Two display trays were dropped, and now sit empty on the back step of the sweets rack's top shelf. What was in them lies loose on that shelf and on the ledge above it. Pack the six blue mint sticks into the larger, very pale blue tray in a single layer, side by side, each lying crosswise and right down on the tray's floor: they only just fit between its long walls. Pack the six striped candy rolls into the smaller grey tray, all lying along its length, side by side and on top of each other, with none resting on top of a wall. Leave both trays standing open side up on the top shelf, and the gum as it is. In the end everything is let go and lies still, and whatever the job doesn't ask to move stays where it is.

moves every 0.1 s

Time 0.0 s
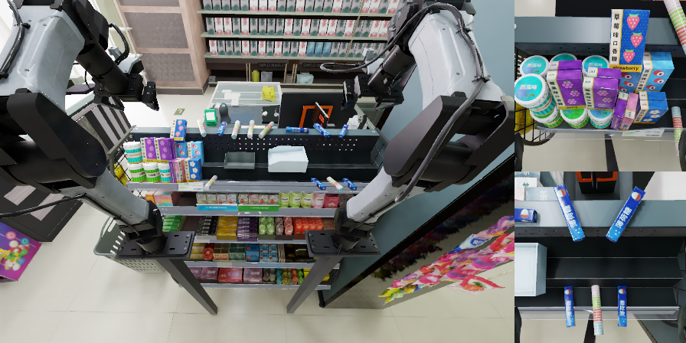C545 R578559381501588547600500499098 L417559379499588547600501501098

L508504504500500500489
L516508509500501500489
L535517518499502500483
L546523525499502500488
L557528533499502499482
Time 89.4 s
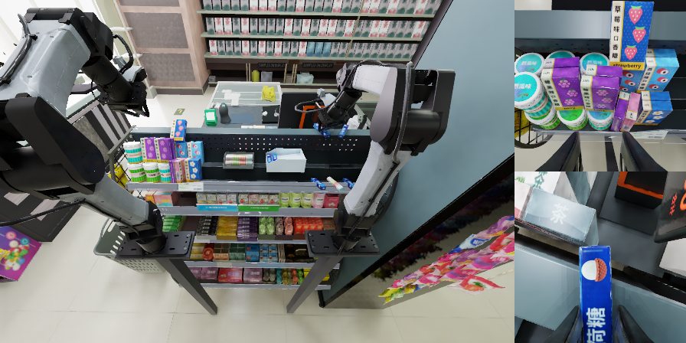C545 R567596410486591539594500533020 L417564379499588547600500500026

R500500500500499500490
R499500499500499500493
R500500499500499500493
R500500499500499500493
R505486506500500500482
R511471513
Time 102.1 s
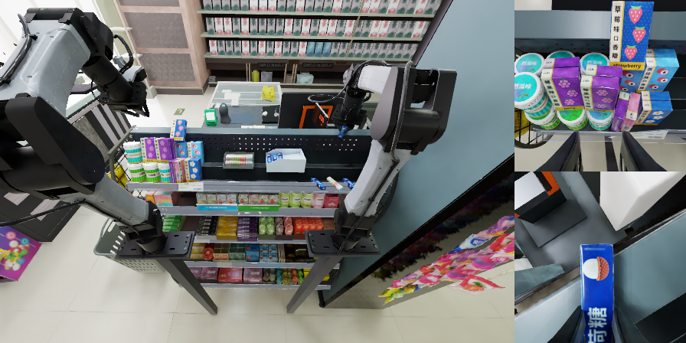C545 R589596409523591535585499447019 L417564379499588547600500500026

R512473510
R501470501501499500490
R485473487501497500490
R464487467498492500490
R451490457499488500490
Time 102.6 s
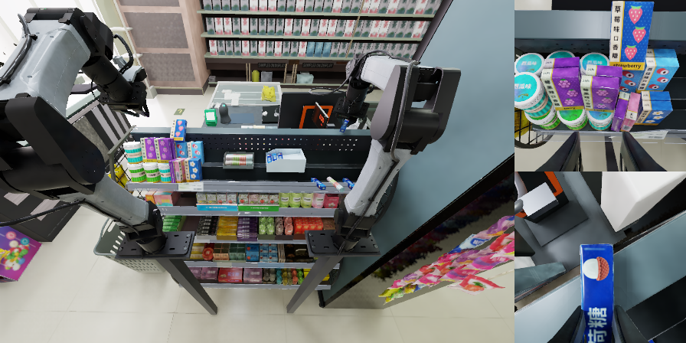C545 R586590407521591535587499450019 L417564379499588547600500500026

R439491450499484500490
R434492448499482500490
R429499451498480501490
R428508453497480501490
R432521466495482501490
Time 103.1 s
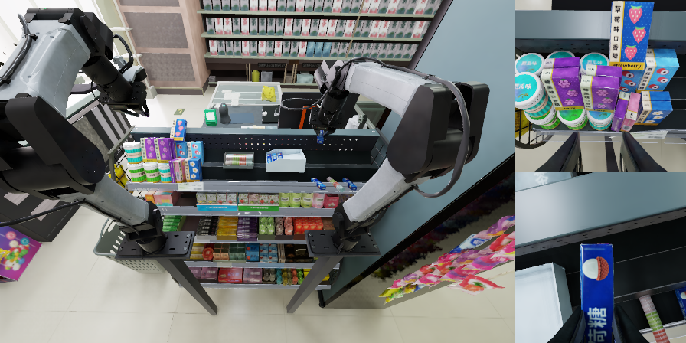C545 R556590389509593537598499479019 L417564379499588547600500500026

R435529478495483500490
R447530497497488500490
R454530512498492500490
R467522518500497501490
R474513518
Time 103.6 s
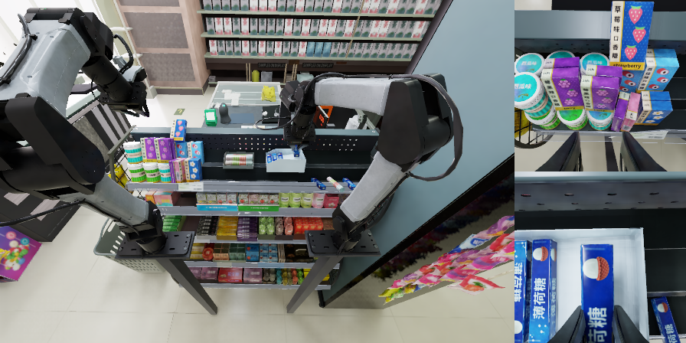C545 R537603387504596529600496497019 L417564379499588547600500500026

R480501514504500502490
R483495512505501503490
R488492510505501502490
R491492507504501502490
R494493505503501501490
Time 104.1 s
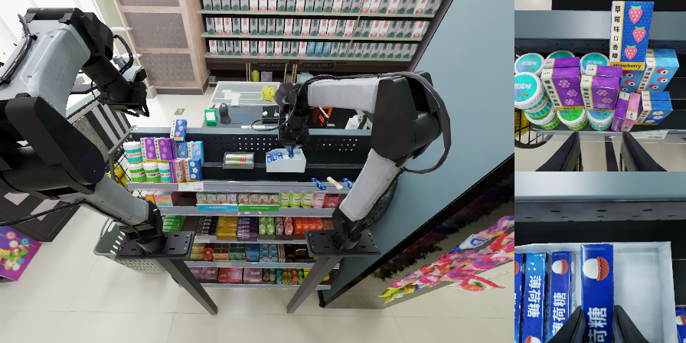C545 R534605390503595531600498497019 L417564379499588547600500500026

R495493504503501501490
R495493504503501501490
R495493504503501501490
R496494504
R498496503
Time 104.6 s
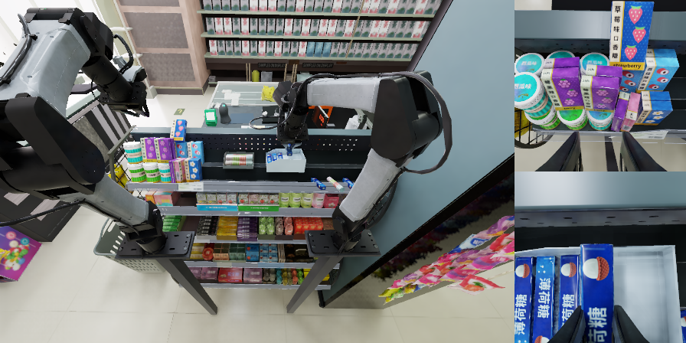C545 R532603390502595532600499497019 L417564379499588547600500500026

R500498502
hold
hold
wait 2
R499505501
R498508501498500500490
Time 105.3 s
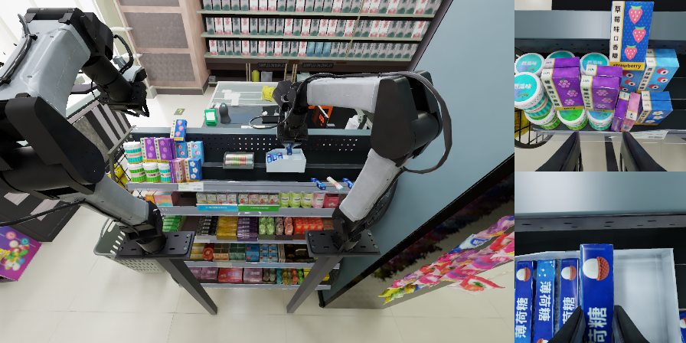C545 R532603391502594533600499496019 L417564379499588547600500500026

R498515499
R499520497
R499515493
R501511488
R501506490
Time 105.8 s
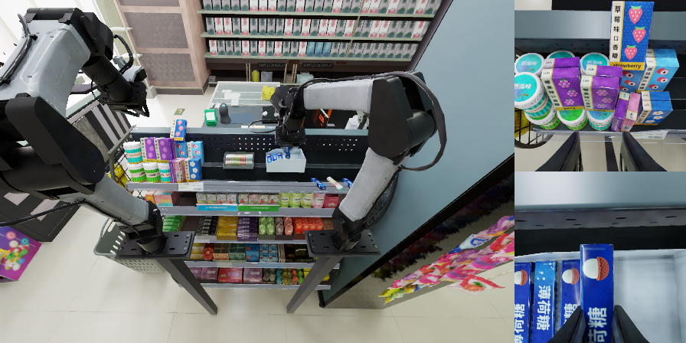C545 R531607391502595532600499496019 L417564379499588547600500500026

R502504492
R504503493
R504503493
R504503493
R504503493
R503501494
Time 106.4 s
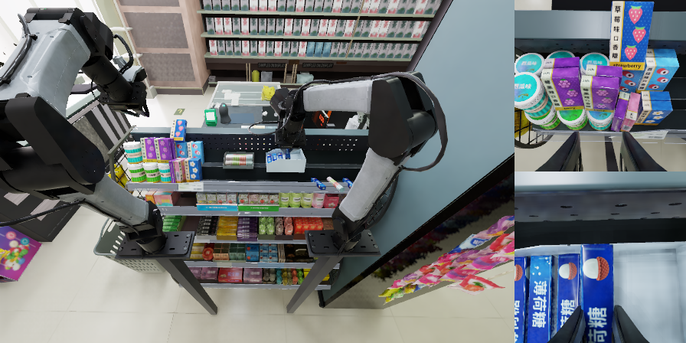C545 R532608389503595531600498496019 L417564379499588547600500500026

R501498497
R500498499
hold
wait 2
R500504499
R500507498498499500490
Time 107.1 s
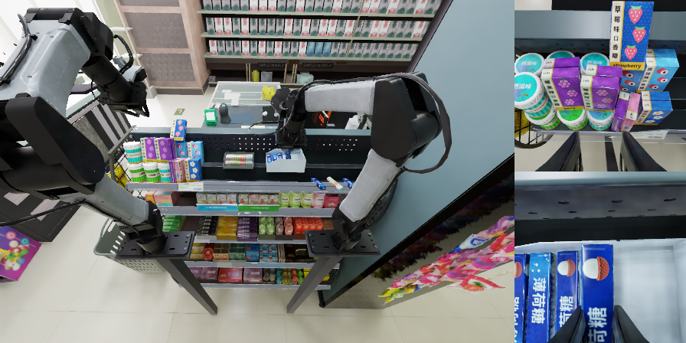C545 R532608389503595532600499496019 L417564379499588547600500500026

R501509498
R501510498497499500490
R501511498495499500490
R501511499494499501490
R500511499493499501490
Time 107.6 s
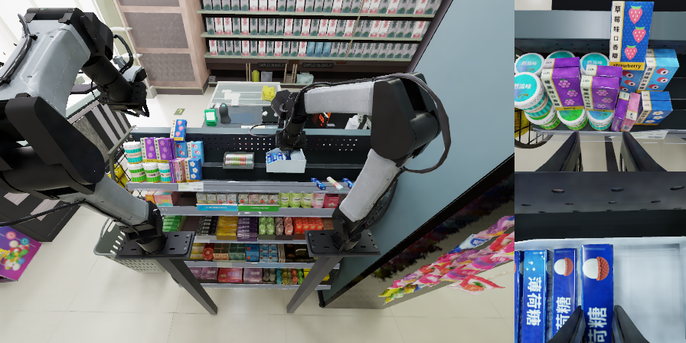C545 R532610388502595530600499496019 L417564379499588547600500500026

R499511499492499500490
R499509499494499499490
R498506500495499500490
R498502501497499500490
R498501502497499500490
R498501502497499500490
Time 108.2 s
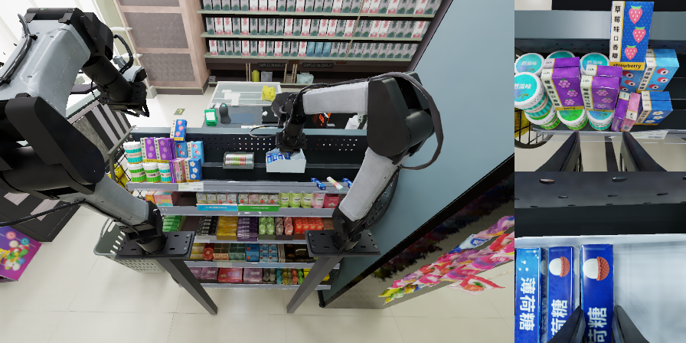C545 R532612388502596527600499496019 L417564379499588547600500500026

R498501502497499500490
R499502501
hold
hold
hold
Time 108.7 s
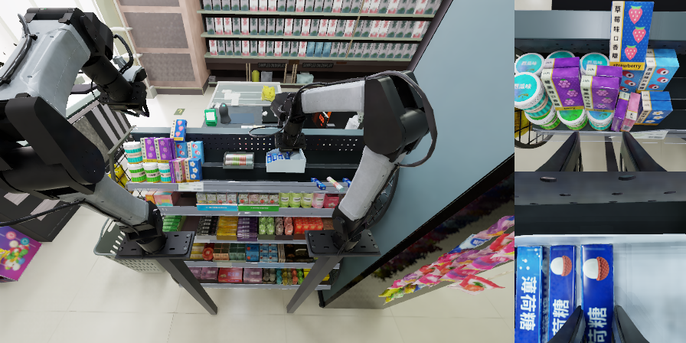C545 R532612388502597524600499496019 L417564379499588547600500500026

hold
hold
hold
R500500501501500500514
R500500501500500500507
R500500500500500500505
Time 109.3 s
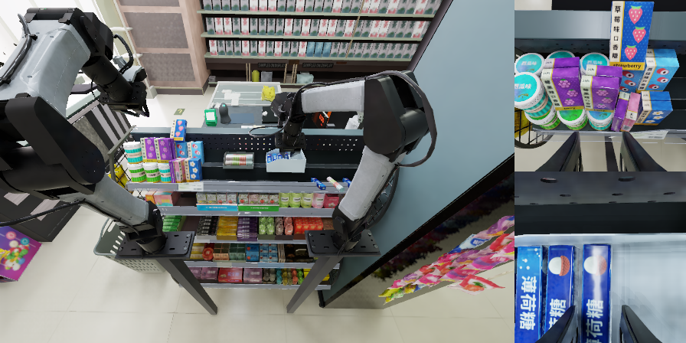C545 R532612388502597524600499497027 L417564379499588547600500500026

hold
hold
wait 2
R493486508
R487472515
R499465504499499501500
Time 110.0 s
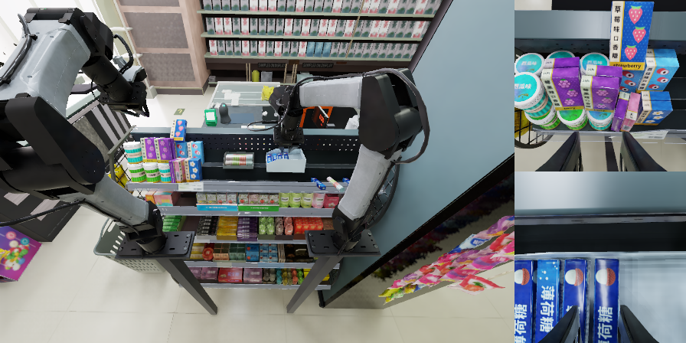C545 R529607393501596526600500497025 L417564379499588547600500500026

R518468483497498501500
R541475456491495501500
R554471444489492502500
R559482437487490503508
R557496434486487503508
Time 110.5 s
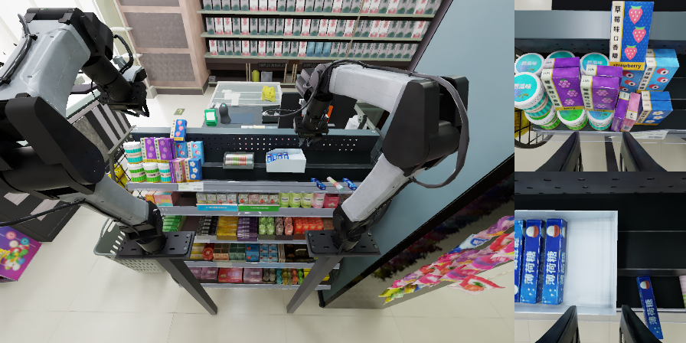C545 R546594381497598521600503499030 L417564379499588547600500500026

R548529440484486502515
R538550451485485502510
R525555468489486502506
R516547485495489503500
R506525499502491503500
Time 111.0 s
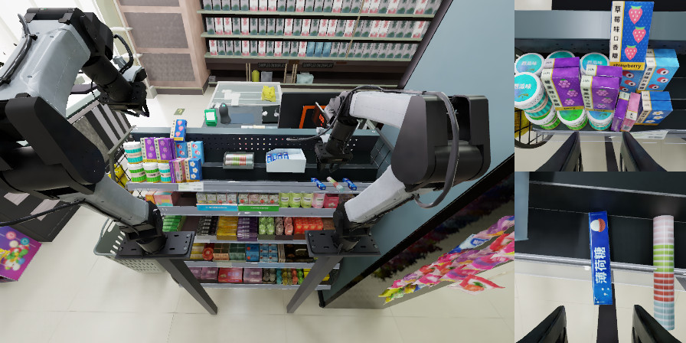C545 R562611365495600503600505508042 L417564379499588547600500500026

R500511504504494503500
R497504502503496502500
R496503499501497502500
R497503497
R497503495
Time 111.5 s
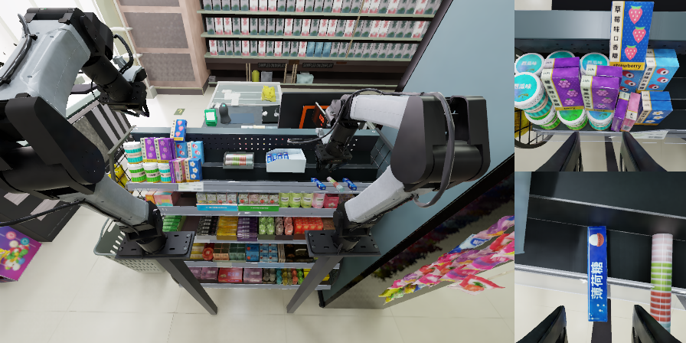C545 R562612367493600506599506513042 L417564379499588547600500500026

R498503495
R498502496
hold
hold
hold
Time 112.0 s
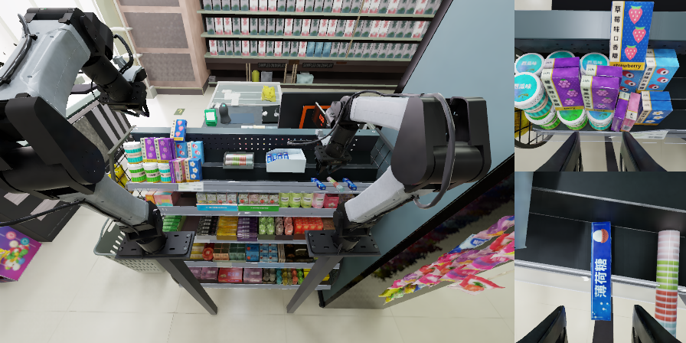C545 R561613366492600506599507513042 L417564379499588547600500500026

hold
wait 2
R500509501
R500518501500502499500
R500527502
R500531505
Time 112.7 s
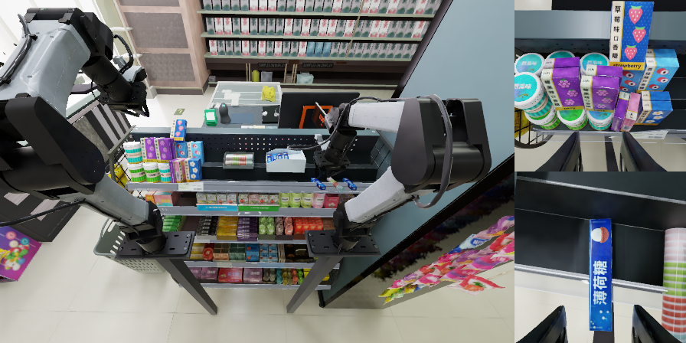C545 R561618364492600505599507512042 L417564379499588547600500500026

R499528508
R499524509
R499517510
R499514508
R499512506
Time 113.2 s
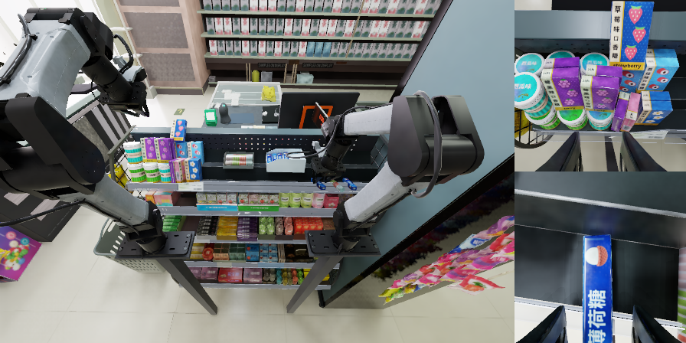C545 R561626366492600506599507512042 L417564379499588547600500500026

R499510504
R499507503
R500505502
R500504501
R500505500
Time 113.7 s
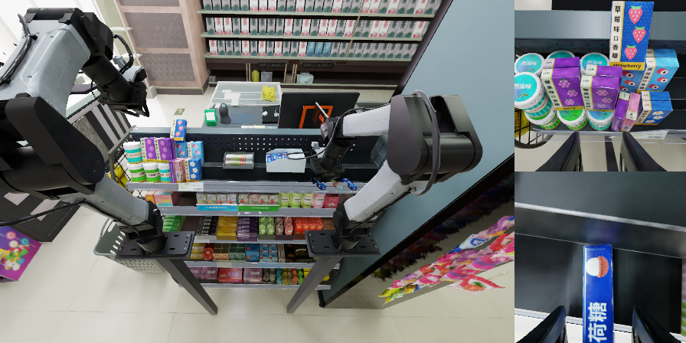C545 R561627367492599507599507512042 L417564379499588547600500500026

R500505499498501498488
R501504499499501498488
R501502499500501499492
R502500500
hold
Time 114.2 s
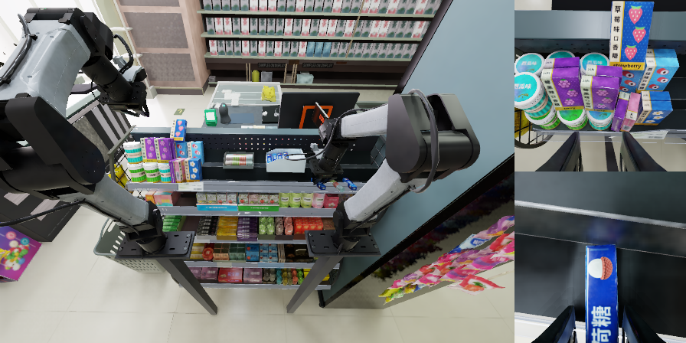C545 R560628367492600506599507511031 L417564379499588547600500500026

R502499501
R501499501500500499481
R501499501500500499481
R501499501500500500489
R500499501500500500493
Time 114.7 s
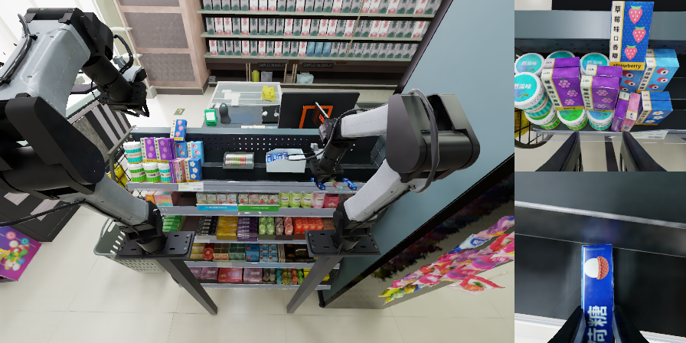C545 R561628367493600506599506511019 L417564379499588547600501500026

R500499501500500500493
R500499501500500500493
R501489495500500500482
R502480490
R503460491503502500490
R504444495507504499490
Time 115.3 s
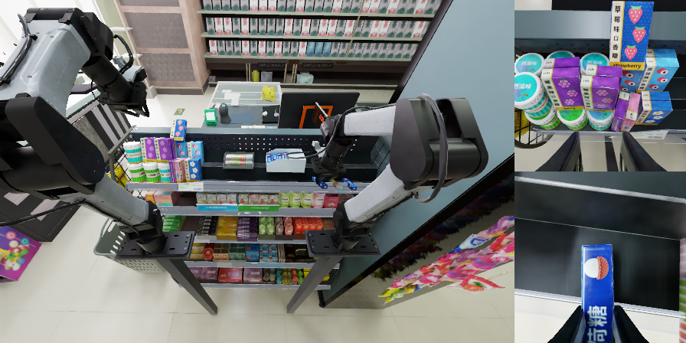C545 R561622365493599508599506511018 L417564379499588547600501500026

R500434511512507498490
R497433521514510496490
R486443528513511496490
R476451531512511496490
R466469533510510497490
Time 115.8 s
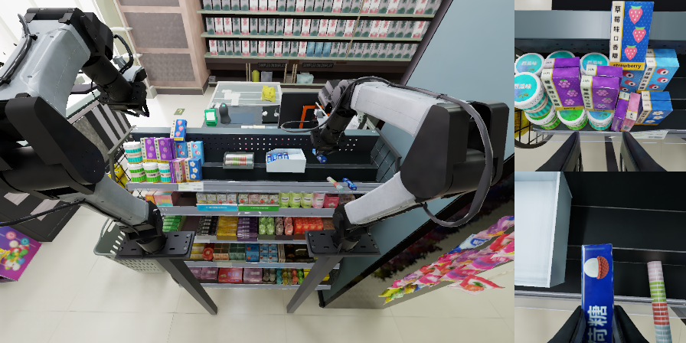C545 R555598376498596527600501504019 L417564379499588547600501500026

R460483536509510498490
R461501535509509499490
R464509537511509500490
R473510533512508501490
R479509529512506501490
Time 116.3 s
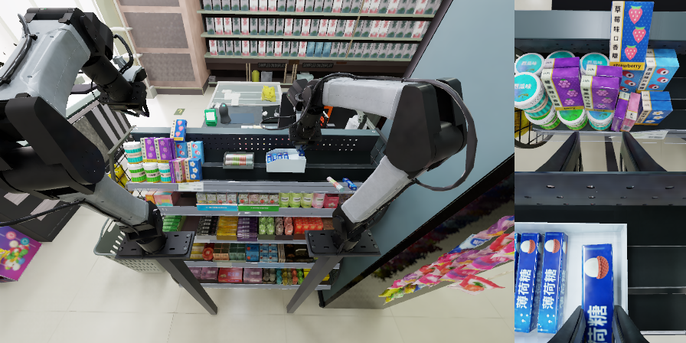C545 R541601386503595532600498498019 L417564379499588547600501500026

R486506521510505501490
R490507515507503500490
R495505510504502500490
R497503507503502500490
R499501505503501500490
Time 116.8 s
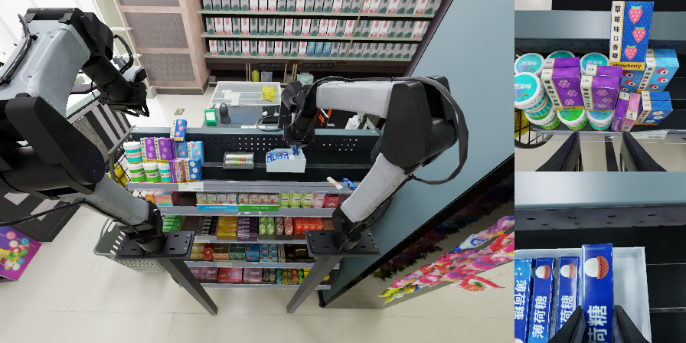C545 R538603390503593537600499496019 L417564379499588547600501500026

R499501504
R499501504
R499501503
R499501502
hold
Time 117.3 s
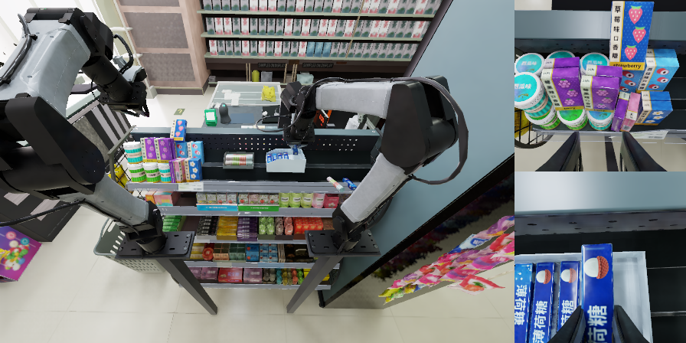C545 R538603391503592538600498495019 L417564379499588547600501500026

hold
hold
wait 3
R499503500
R499506500498500500490
R499513499
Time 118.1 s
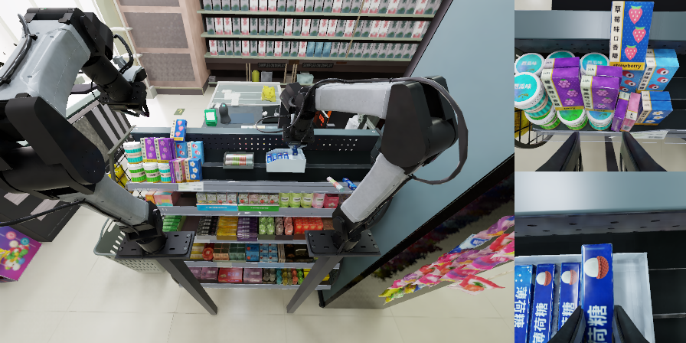C545 R538604391504592539600498495019 L417564379499588547600501500026

R499519497
R499514494
R498505494
R497497498
R498496499
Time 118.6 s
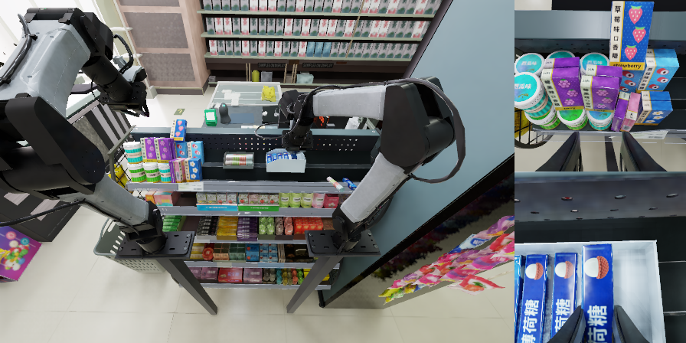C545 R537608389504593537600497495019 L417564379499588547600501500026

R499496500
R499496499
R500496499
R500496500
R500496499
R500496500
R500497500
